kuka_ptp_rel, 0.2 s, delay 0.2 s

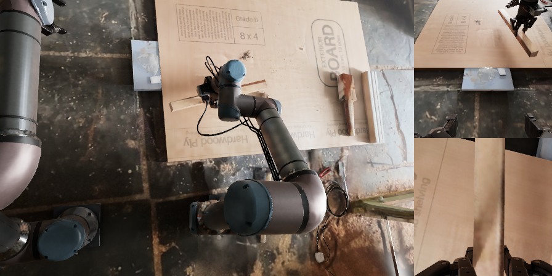R joints 85 -78 116 -129 -89 69, 508 -218 95, 1 1 -100, 96 28 1, 40. L joints 92 -65 72 -98 -128 270, 672 300 312, 3 -61 -79, -100 -5 0, 88. Camera 181 101 1122, 14 -29 -95, -5 -96 28

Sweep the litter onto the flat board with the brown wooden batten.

R: PTP_REL {A1 -2.72, A2 0.37, A3 -0.43, A4 0.00, A5 0.00, A6 3.33}
R: GRIP(0.0)
L: GRIP(87.6)
